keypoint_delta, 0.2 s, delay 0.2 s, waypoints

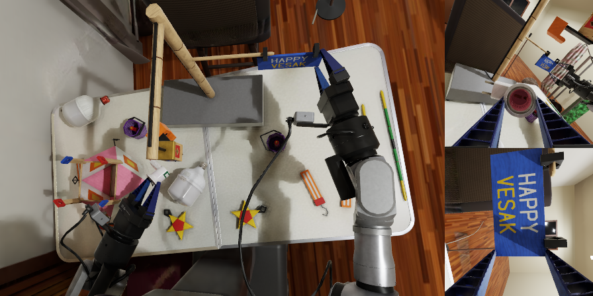R 112 632 275, -36 10 93, 2 -99 11, 74. L -310 653 -7, 45 0 89, 73 -58 -37, 46. Camera 903, -19 98 12, 98 19 0

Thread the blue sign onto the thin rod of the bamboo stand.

R485500501499460503497540493 L500500500467527516532475483
